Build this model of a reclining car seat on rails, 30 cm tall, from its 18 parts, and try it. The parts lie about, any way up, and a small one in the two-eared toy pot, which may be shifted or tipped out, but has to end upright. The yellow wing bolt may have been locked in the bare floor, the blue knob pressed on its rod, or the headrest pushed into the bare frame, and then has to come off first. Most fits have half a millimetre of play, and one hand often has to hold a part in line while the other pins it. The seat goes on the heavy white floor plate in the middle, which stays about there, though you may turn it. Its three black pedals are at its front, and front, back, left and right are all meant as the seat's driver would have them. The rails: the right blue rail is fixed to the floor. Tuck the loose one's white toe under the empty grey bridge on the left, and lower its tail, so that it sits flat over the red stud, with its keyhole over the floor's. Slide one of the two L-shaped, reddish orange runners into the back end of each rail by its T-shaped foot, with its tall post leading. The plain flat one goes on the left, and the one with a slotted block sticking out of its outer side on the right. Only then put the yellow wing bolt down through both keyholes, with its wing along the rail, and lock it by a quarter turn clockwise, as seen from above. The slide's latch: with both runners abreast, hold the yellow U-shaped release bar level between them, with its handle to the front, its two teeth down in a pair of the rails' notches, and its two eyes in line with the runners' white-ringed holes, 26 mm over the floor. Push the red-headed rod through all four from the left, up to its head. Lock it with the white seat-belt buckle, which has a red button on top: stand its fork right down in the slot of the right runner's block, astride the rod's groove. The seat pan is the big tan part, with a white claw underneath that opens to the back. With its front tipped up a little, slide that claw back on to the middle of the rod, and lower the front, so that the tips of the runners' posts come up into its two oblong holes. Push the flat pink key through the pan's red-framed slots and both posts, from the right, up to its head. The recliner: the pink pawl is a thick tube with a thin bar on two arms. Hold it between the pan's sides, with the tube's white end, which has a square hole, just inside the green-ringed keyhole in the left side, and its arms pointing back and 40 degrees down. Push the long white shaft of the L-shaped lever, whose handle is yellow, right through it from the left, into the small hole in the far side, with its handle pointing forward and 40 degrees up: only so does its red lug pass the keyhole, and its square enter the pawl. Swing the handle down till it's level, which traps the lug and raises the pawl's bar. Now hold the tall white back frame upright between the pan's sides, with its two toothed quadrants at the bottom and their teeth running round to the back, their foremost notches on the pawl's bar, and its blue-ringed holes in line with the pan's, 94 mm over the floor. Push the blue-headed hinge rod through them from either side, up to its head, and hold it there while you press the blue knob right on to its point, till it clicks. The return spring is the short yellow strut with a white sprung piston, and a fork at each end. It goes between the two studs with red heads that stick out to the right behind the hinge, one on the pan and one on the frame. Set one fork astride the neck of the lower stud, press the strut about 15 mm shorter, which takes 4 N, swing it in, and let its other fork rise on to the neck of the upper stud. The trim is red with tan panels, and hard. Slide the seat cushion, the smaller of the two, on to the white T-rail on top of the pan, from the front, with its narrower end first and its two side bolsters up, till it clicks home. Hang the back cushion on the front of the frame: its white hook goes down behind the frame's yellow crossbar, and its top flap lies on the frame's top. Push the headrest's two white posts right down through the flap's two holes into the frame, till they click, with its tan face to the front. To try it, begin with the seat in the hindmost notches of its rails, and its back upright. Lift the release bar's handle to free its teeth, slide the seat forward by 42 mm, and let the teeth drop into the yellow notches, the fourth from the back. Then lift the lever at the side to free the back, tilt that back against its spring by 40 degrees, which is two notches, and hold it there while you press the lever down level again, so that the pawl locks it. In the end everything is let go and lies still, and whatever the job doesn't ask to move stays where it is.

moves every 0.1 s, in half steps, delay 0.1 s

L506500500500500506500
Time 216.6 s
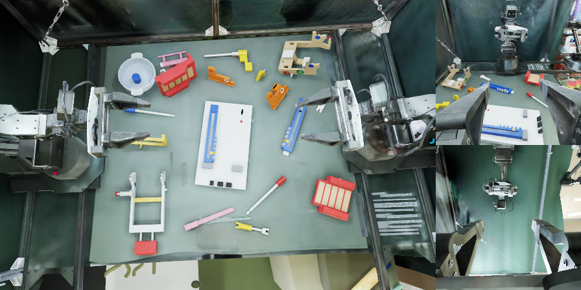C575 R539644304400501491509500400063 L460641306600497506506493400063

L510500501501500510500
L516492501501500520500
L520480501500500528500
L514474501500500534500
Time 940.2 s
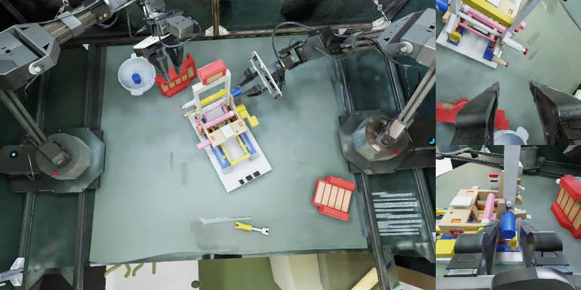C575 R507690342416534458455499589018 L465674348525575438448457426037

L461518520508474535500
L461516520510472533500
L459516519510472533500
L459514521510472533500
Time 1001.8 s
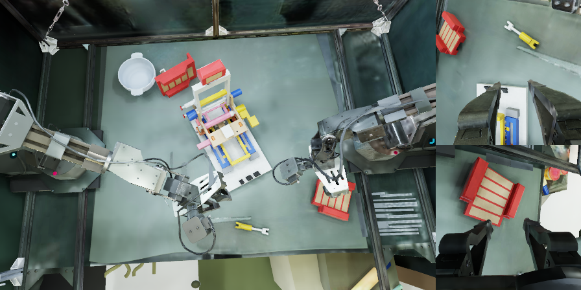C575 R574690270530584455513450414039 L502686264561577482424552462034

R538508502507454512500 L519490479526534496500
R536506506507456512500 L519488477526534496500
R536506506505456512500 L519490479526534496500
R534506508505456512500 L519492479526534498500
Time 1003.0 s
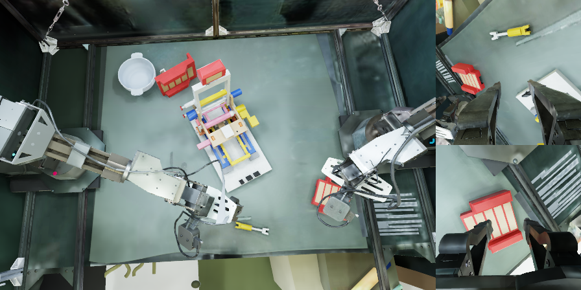C575 R589692274531594490580468449039 L508687261552584486427553543034

R517502515507454510500 L515494477524536498500
R515502515505454510500 L515494477524536498500
R513502515505454510500 L516502475522536497500
R511502515507454510500 L516506473522536499500
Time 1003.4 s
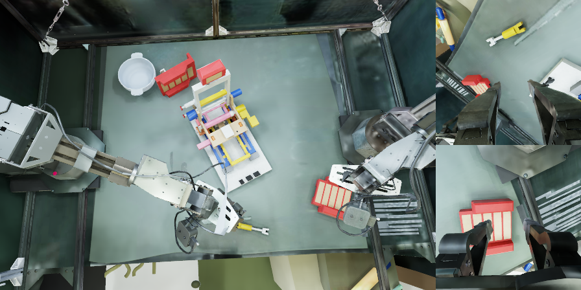C575 R591692277526597500593475472039 L510688259550586488439544566034

R509502515507454510500 L518508471522538499500
R507504514507456510500 L516510471522538499500
R507508512507456510500 L516510471522538499500
R505512512507456510500 L514512471522536499500
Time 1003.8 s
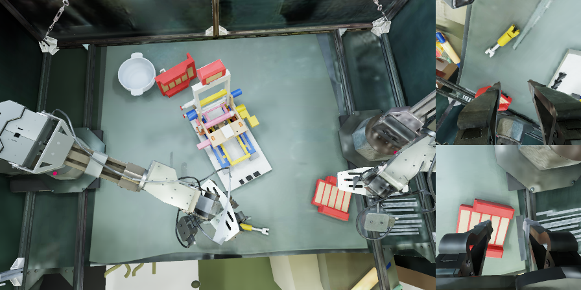C575 R593692279518598509598482497039 L512692257546588490457532584034

R501514510505454510500 L514512471522538499500
R499514510505454510500 L512512471522538499500
R498512508505454510500 L512512473520538501500
R500512508507456510500 L512512473520538501500
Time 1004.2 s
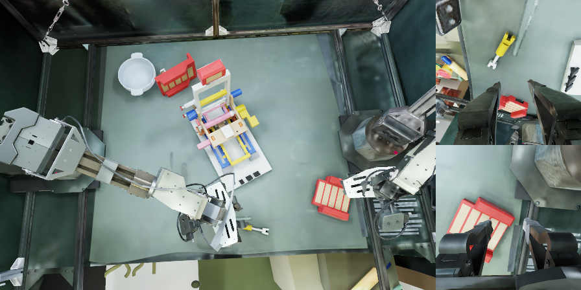C575 R593694280509599515596488524039 L513697254543590492478519596034

R498512506507456510500 L512512475520538501500
R498512504507456510500 L512512473520540499500
R496510504507454510500 L510512473520538499500
R496510502505458510500 L508510474518534501500
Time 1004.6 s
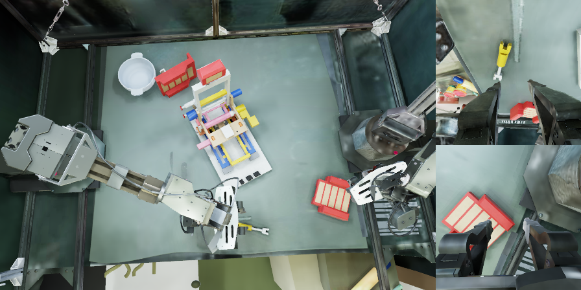C575 R593696281498598518588493548039 L515702252539592494501506600034

R496508504506470506500 L507502478512524501500
R496508502506468506500 L505498480508518499500
R494506502507462508500 L507496482506516498500
R496508500507456510500 L507492482504512498500
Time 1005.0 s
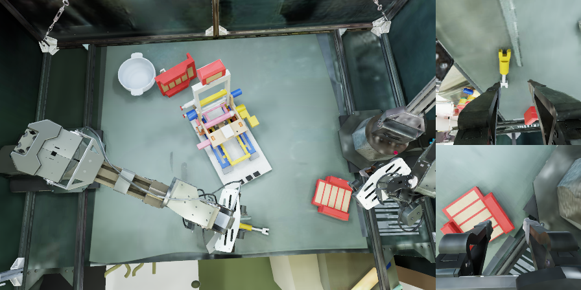C575 R592697281490598519576496564039 L515704251537593495514500599034

R494508496507456510500 L505490484502506498500
R494508496507454510500 L505486484
R494506498507454510500 L505486484
R494506494507456510500 L503488484
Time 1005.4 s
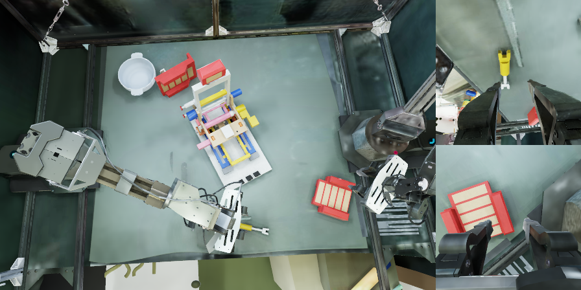C575 R591697279479596517557498582039 L515705250537593495516499599034

R494506494507458510500 L505486484
R496504494507466508500 L505484484
R496504496506472506500 L503486484
R496504500506484504500 L503486484
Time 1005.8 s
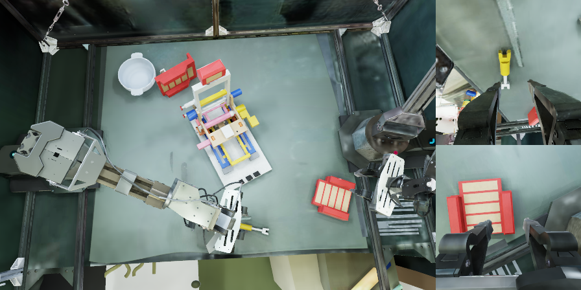C575 R591698278471595514539498592039 L515705250537593495516499599034

R496504502504492502500 L505486486
R498502502504496502500 L503486484
R498502502504496502500 L503486484
L503486484
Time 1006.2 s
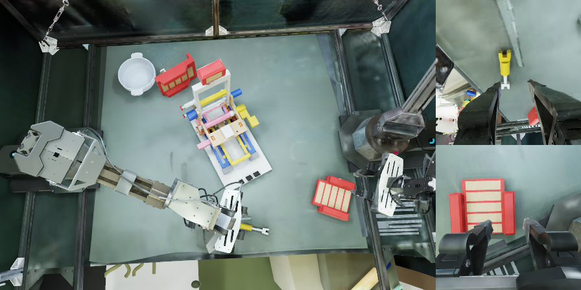C575 R591698278470595513536499593039 L515705250537593495516499599034

R498502502 L505486486
R498502502 L505486486
R498504504 L503490488
R498504504 L503490490
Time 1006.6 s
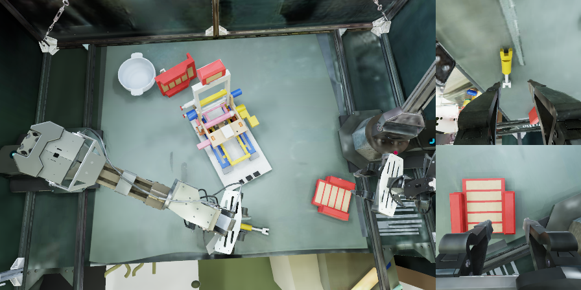C575 R591698278470595513536499593039 L515704250537593495516499599034

R498504502 L503490490
L502490492
R498502504 L503490490
R498502502 L503492490
R498502504 L502490492
R498504504 L502492492
R496502502 L502492492
R498502502 L502492494
R498502502 L502492494
R498502502 L502492494
R496502502 L502494494
R498504504 L504492494
R498502502 L504492494
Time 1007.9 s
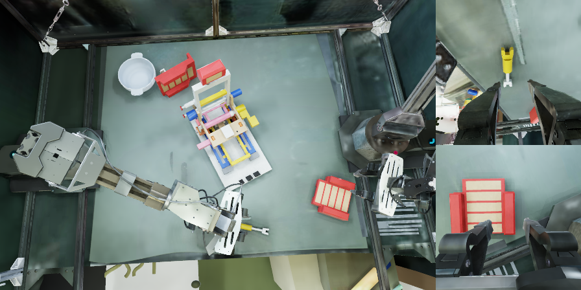C575 R591698278470595513536499593039 L515704249537593495516499599034

L502494496
L502494496
L502494496
L502494496
L502494496
L500494494
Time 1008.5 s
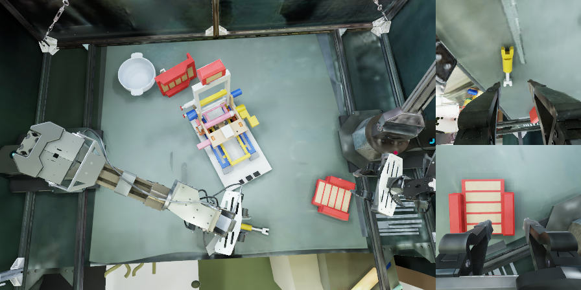C575 R590698278470594514535498593039 L515704249537593495516499599034

L502494494
L502496494
L502494496
L502494496
R498508500 L504500494
R496518504 L506506492500502498500
R492528505 L511514491
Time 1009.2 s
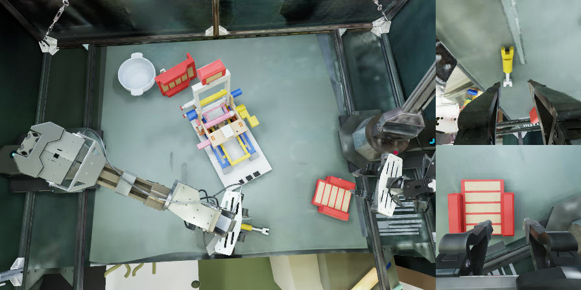C575 R590699278469594514534497594039 L515705249537593495516499599034

R489534509 L511516489
R489534511 L513518489500504498500
R489534511 L511518489
R491524509 L509508491
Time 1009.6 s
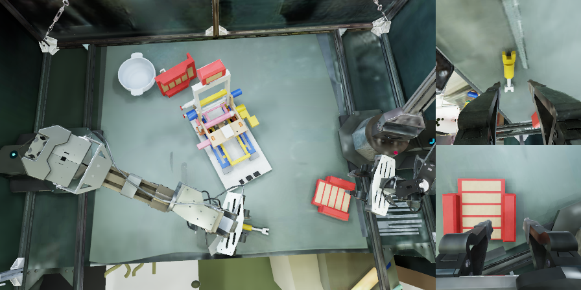C575 R589704278469594513534498594039 L517709248537593495518499598034

R491522509 L509508489
R494520508 L511506491
R494520508498502502500 L509508491500504498500
R494518508 L509508491
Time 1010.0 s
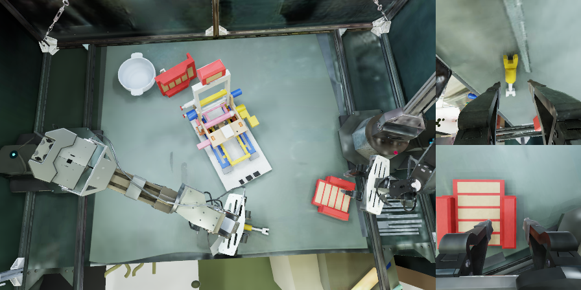C575 R588708279469594513534498594039 L518711248537593494518499598034

R494518508 L509508491
R496514508 L509504491
R496512508 L507498490
R496512508 L504494492
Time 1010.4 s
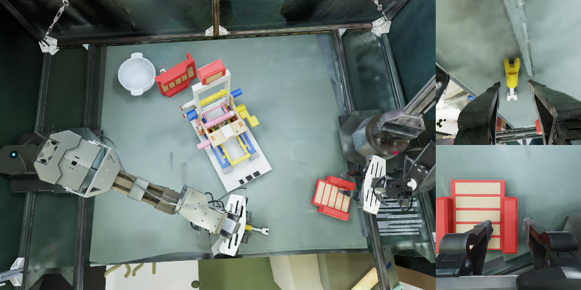C575 R587710279468594512533499594039 L519713247537593494519498598034

R498510508 L502494492
R500508508 L502494492
R500504508 L502494494
R500504508 L502494492
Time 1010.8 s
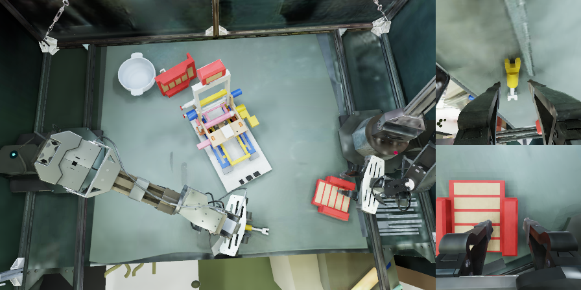C575 R587711279468594512534499594039 L519713247537593494519498598034

R500504506 L502496494
R500502506 L502496494
R500502508 L502496498
R500502508 L502494496
R498502506 L502496496
R500502506 L502496498
R500502508
R500502508
R500502508
R500502508
R500502506
R500502506
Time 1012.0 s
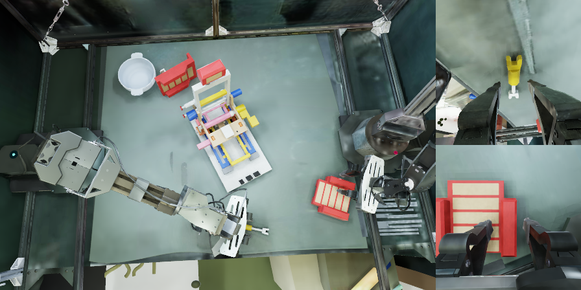C575 R587711280469594513534499594039 L519712247538592494519499598034

hold
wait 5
R500502502 L500502500
R498502504502502500500 L504502500
R498502502 L504506500
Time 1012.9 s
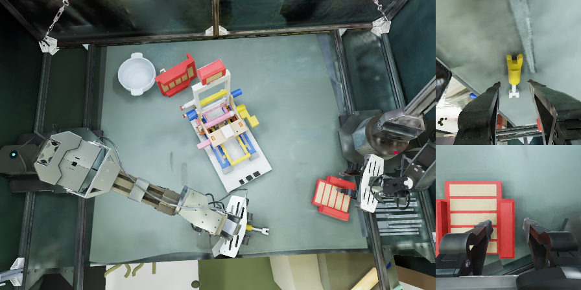C575 R586711280469594513535499594039 L519712246538592494519499598034

R498504504 L504510500
R498504504 L504508498
L504510500
L504508498
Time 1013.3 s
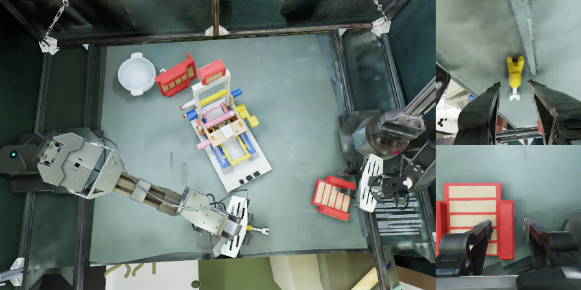C575 R586711280469594513535499594039 L520714246538592494520499598034

L504508500
R502502504 L504504500
R500502502
hold
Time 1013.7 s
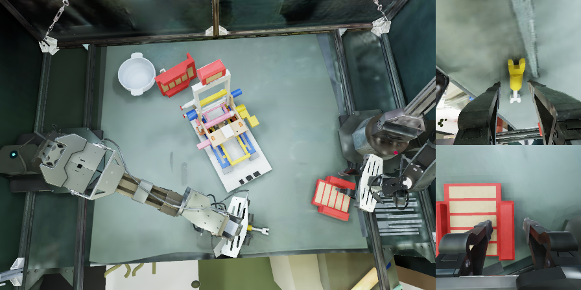C575 R586711280469594513535499594039 L520715246538592494520499598034

hold
hold
L500502504
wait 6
L500500504
L500502504
L500502504
L498504502
L498504504
L498504504
L498504504
L498504506
L498502504
L498502504
L498502502
hold
hold
R500502502502502500460 L498502500498500500466
R500502502502502500460 L500502502500500500466
